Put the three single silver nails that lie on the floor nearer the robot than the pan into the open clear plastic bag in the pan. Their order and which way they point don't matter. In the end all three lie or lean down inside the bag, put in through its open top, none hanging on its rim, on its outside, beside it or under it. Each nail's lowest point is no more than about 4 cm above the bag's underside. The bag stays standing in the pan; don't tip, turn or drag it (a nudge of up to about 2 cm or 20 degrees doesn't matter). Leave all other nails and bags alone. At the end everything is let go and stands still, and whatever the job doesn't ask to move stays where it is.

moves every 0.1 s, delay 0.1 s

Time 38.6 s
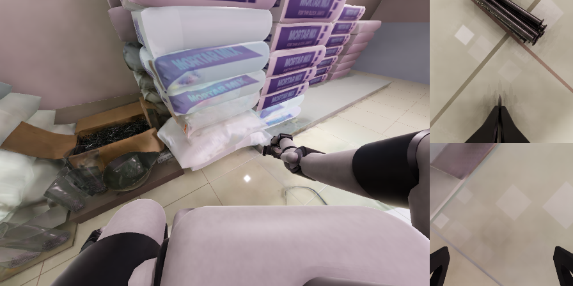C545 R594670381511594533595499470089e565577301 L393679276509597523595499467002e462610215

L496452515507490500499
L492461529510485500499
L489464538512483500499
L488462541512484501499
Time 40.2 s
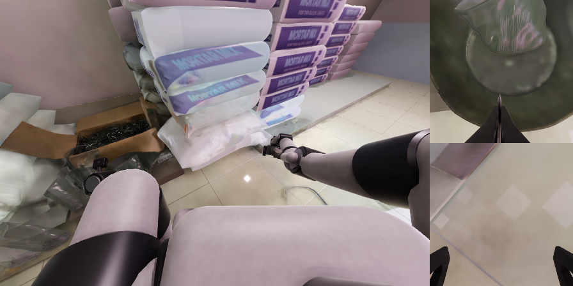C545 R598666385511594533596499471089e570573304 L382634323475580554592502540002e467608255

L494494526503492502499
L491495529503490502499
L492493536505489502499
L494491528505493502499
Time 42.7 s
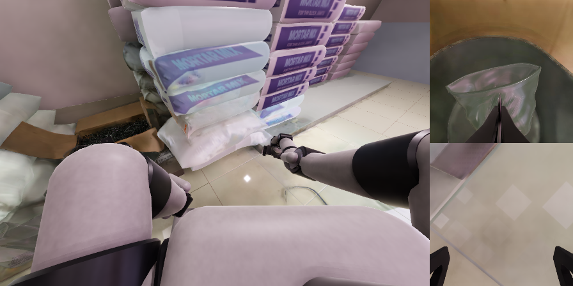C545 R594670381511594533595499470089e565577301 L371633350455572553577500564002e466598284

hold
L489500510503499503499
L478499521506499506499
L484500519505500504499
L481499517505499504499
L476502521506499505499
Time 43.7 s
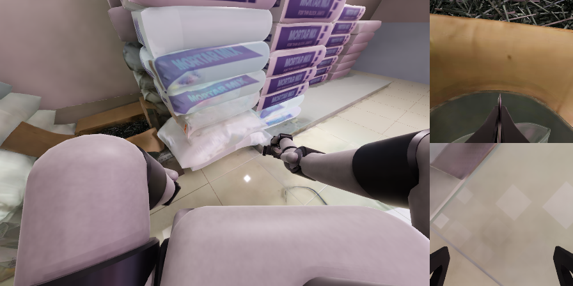C545 R594670381511594533595499470089e565577301 L358635364446558561575500566002e457591289

L491512505
L498520500
L502519500
L505517494
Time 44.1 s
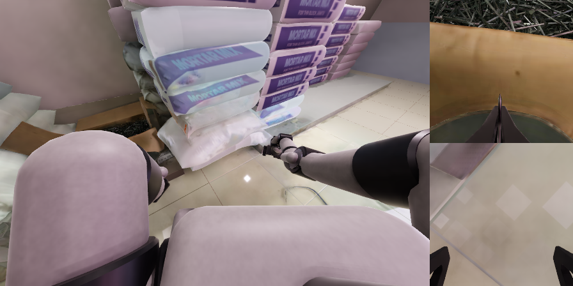C545 R595670381511594533595499470089e565577301 L354641367444555562574500567002e450587289

L506513492
L507516490
L508516493
L505510496
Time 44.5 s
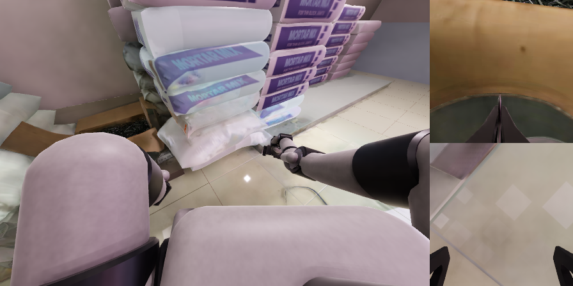C545 R595670381511594533595499470089e565577301 L355644364444555562574501567002e451589288

L504507496
L504506496
L505509495
L505511495
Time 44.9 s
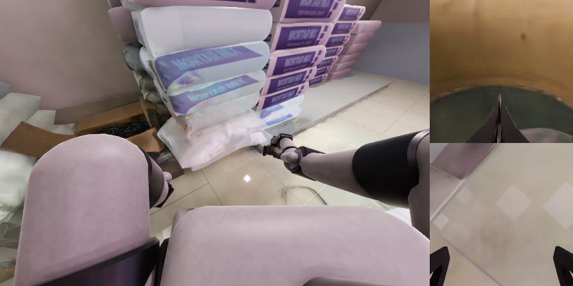C545 R594670381511594533595499470089e565577301 L357646362444555562574500567002e453591287

L505510495
L503507496
L502505498499501500514
L501503499499501500510
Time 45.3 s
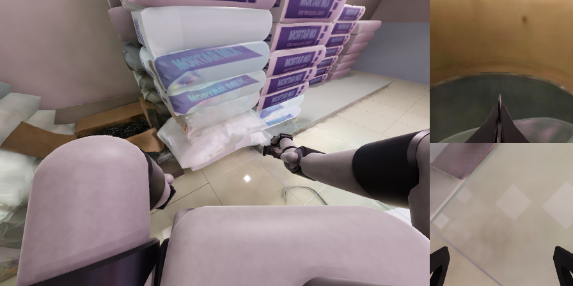C545 R594670381511594533595499470089e565577301 L358648361444555562574500567003e454592287

L501503499499501500508
L501503499
L501503499
L501502499
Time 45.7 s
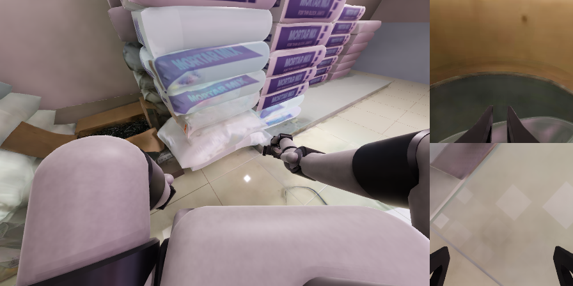C545 R594670381511594533595499470089e565577301 L358648361444555562574500567012e454592287

L501503499
L501503499
L501503499
L501503499
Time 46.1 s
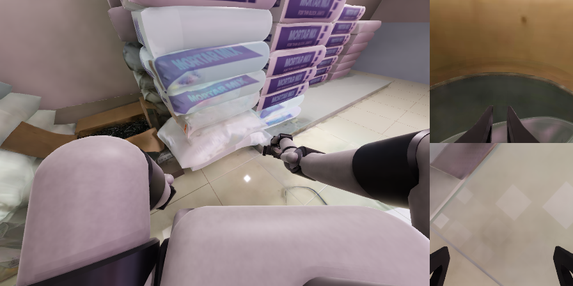C545 R594670381511594533595499470089e565577301 L358648361444555562575501567012e454592286

L501502500
hold
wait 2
L501486499
L503471498499501500500
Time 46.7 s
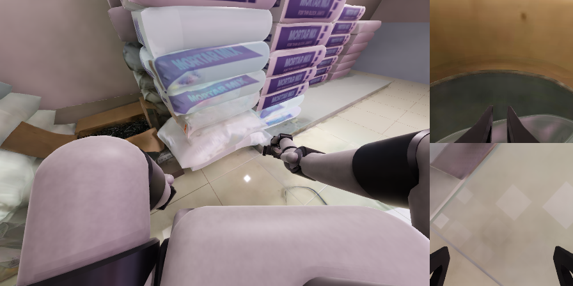C545 R594670381511594533595499470089e565577301 L358647360444556561575501567012e456593286

L514472490496503497500
L525484483493504493500
L530497478491504492500
L525501475492505493508
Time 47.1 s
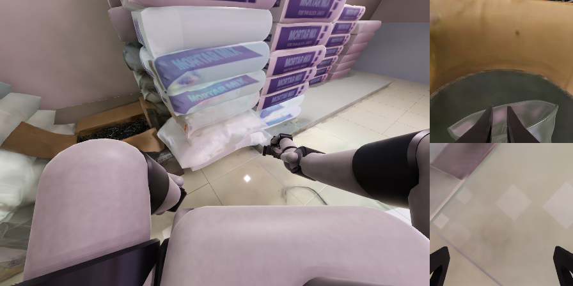C545 R594670381511594533595499470089e565577301 L365637354451565558577502563012e463597284

L518499469493506494508
L513501464492506495505
L504504463493506497500
L496505463495507498500e485520465
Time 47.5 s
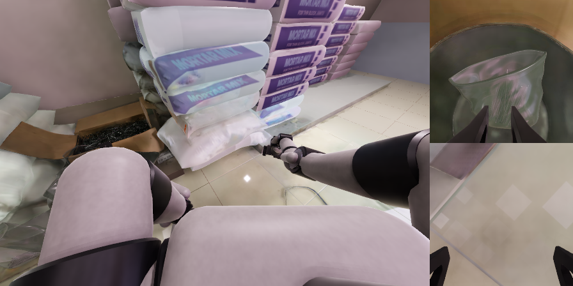C545 R595670381511594533595499470089e565577301 L371637344461573556582500557019e466602278

L492505461495507499500e482519462
L495504476497505500500
L497503479498505500500
L497502474498507499500
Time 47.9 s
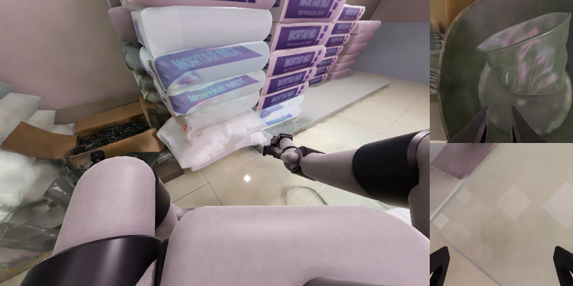C545 R594670381511594533595499470089e565577301 L369638331466577554586502551019e461608266

L494504463496507499500
L494504475497504499500
L496503478498505499500
L497503475498507498500
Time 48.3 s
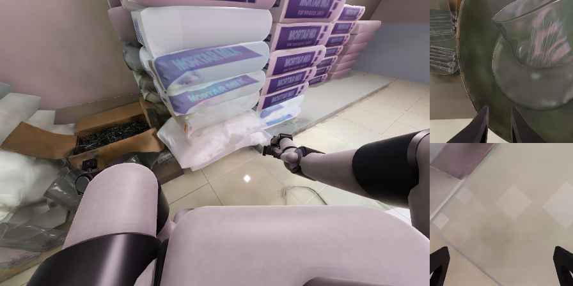C545 R594670381511594533595499470089e565577301 L368639319472579554589502545019e458611257

L494504463497507499500
L496503477498505500500
L497504480497507500500
L496506477497510499500
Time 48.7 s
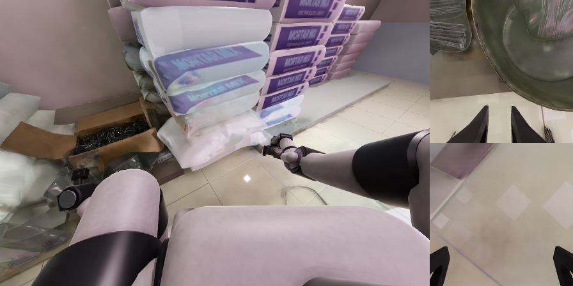C545 R594670381511594533595499470089e565577301 L366641308477582552592501539019e456611248

L492509465495510499500
L495507478496506499500e489499476
L495514482495507498500e487497477
L491519478494510499500
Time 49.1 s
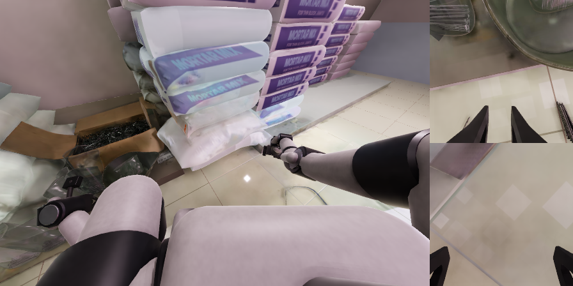C545 R594670381511594533595499470089e565577301 L364642298483585550596502529019e452611239

L490522473493511499500
L490526475492511498500
L489528481491513499500
L490523486493511499500e480491484
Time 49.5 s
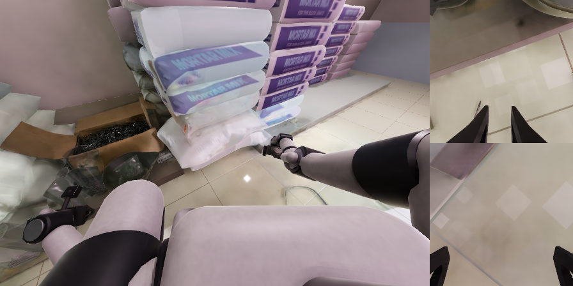C545 R595670381511594533595499470089e565577301 L360650288491590543599503515019e447608232

L491525488493511499500e478489486
L486528484491513500500
L489524486493510500500
L490524489494509500500
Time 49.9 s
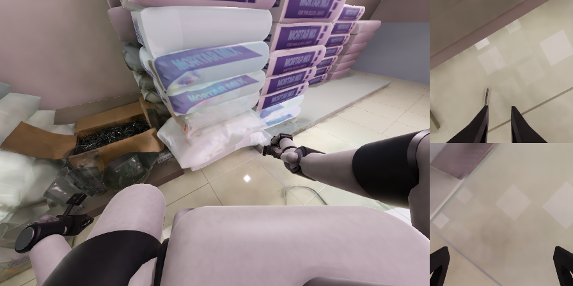C545 R595670381511594533595499470089e565577301 L356660282499594534600502499019e439604228

L489529491494510500500
L489531491494509500500
L491524499497505500500
L493518507
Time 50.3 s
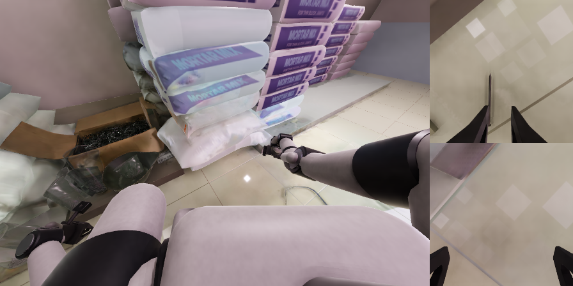C545 R595670381511594533595499470089e565577301 L353673277503597524599500487019e433601230

L495515509
L496512507
L497510506501501501500
L497508506
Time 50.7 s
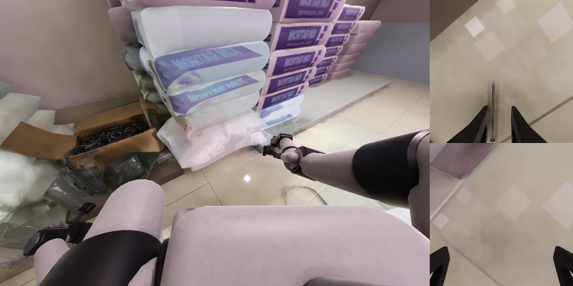C545 R595670381511594533595499470089e565577301 L352678278503597523599500486019e431600234

L498508506
L497507505
L497508505
L497507505
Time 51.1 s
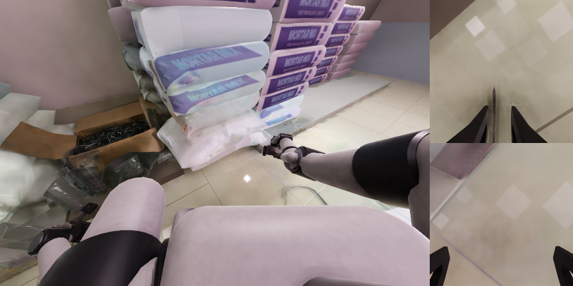C545 R595670381511594533595499470089e565577301 L352681278503597523599500486019e430600236

L498504505
L498501504
L498500504
L498500504
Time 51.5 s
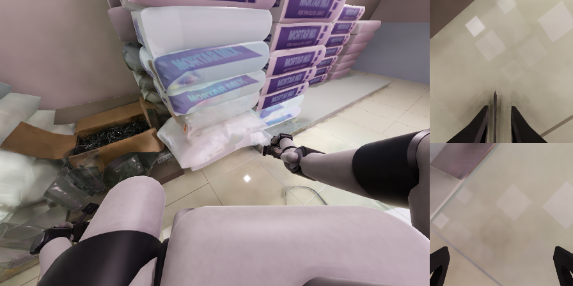C545 R595670381511594533595499470089e565577301 L351683279503597523599500486019e429599237

L499500504
L499500503
hold
hold
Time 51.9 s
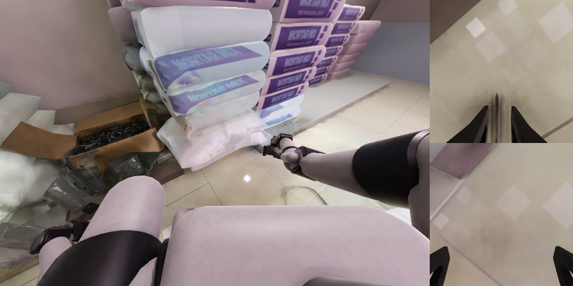C545 R595670381511594533595499470089e565577301 L351682279503597524599501486019e429599238

hold
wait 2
L499505499
L498507498
L498506498
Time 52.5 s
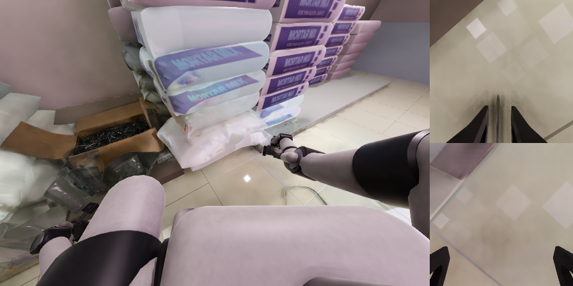C545 R595670381511594533595499470089e565577301 L351683279503597524599501485019e428599238

L497505499
L498506500
L498506499
L499504500
